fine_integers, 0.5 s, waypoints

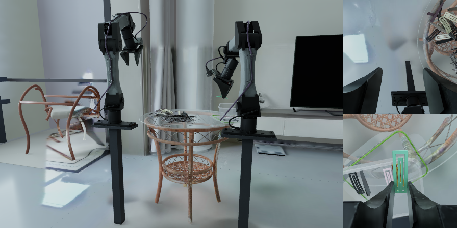R 327 -182 126, 10 41 -91, 99 -16 3, 18. L 295 350 308, 54 -1 -84, -3 -100 -1, 59. Camera -959 -281 252, 94 29 -18, 30 -95 0
32712,-18160,12566,-21630,-18495,-5037,1841,29512,35025,30819,-30151,536,-8777,5939

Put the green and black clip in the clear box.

29904,-24273,10566,-19864,-19950,-4013,524,29485,34982,30791,-30128,501,-8773,6052
